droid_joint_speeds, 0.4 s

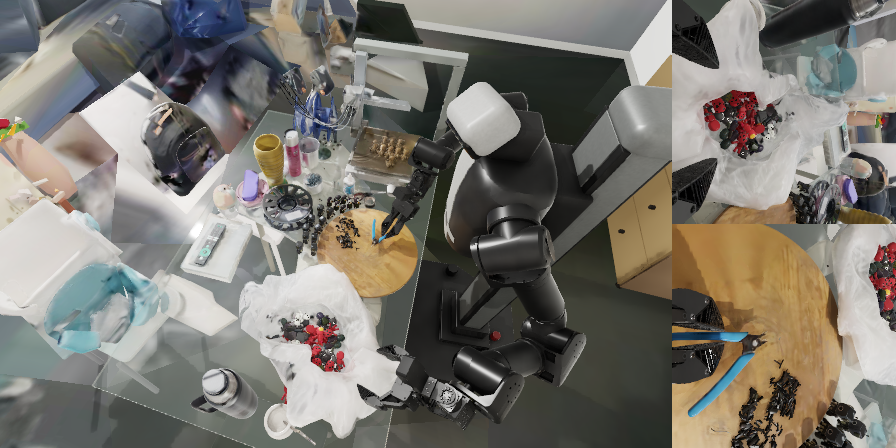R joints 11 -52 34 -144 -36 56 -9, 247 -69 56, 39 48 -78, 78 -62 0, 11. L joints 33 8 61 -140 1 45 -77, 263 446 222, 75 -31 -59, -38 -92 0, 92. Camera 302 651 1172, 10 -55 -83, -98 -19 0

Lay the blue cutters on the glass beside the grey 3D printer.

[0.81, 0.07, -0.42, -0.15, -0.15, -0.31, -0.66, 1.00, 0.00, 0.00, 0.00, 0.00, 0.00, 0.00, 0.00, 0.00]
